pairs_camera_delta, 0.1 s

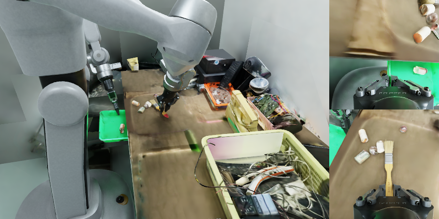R -6 8 1062, -19 55 81, 89 -26 38, 17. L -226 19 1198, 33 95 1, 16 -4 -99, 5. Camera 600, 0 -84 -54

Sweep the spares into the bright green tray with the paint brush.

R: position x=-35 y=+10 z=-17 rotation rx=+0.0 ry=+0.1 rz=+0.7 grip=-17 | L: grip=-5
